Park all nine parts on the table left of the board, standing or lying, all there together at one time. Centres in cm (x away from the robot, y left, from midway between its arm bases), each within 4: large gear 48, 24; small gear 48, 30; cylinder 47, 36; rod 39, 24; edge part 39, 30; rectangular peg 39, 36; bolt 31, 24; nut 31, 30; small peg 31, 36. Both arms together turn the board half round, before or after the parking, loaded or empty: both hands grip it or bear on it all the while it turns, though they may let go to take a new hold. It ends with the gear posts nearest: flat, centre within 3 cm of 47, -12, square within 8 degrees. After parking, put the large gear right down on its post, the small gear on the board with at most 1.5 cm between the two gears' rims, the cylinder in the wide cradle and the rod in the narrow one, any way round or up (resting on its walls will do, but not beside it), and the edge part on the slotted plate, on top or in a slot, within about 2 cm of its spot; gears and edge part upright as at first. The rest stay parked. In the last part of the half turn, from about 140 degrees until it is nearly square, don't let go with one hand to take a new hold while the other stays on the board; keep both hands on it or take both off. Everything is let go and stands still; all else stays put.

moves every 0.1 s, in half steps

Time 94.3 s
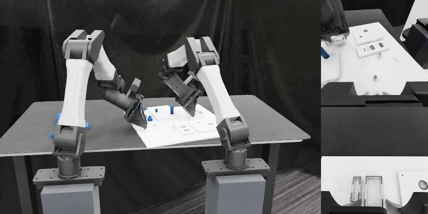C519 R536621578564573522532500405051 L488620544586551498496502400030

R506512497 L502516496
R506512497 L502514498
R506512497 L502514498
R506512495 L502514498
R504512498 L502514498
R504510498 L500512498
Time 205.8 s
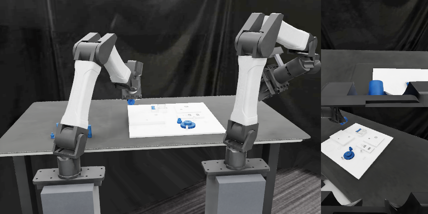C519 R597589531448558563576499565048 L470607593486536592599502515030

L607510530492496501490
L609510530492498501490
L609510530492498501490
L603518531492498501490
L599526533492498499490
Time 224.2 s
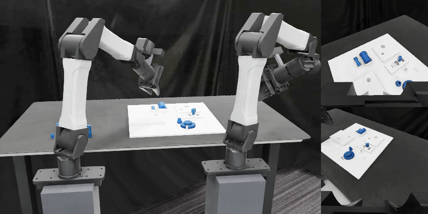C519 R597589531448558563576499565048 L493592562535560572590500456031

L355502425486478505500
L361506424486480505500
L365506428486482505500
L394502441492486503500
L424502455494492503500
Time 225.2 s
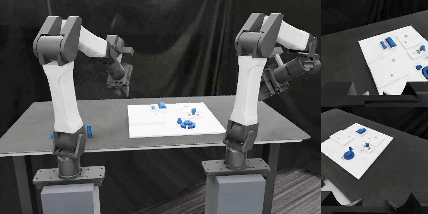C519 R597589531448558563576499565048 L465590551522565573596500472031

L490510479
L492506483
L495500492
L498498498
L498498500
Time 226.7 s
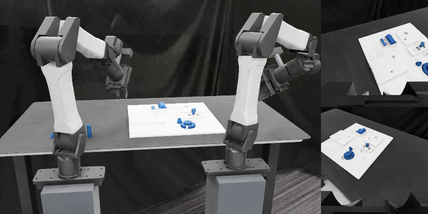C519 R597589531448558563576499565048 L464591549522566572596500471031

hold
hold
hold
hold
hold
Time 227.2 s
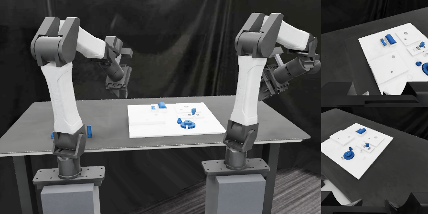C519 R597589531448558563576499565048 L464591549522566572596500471031

done
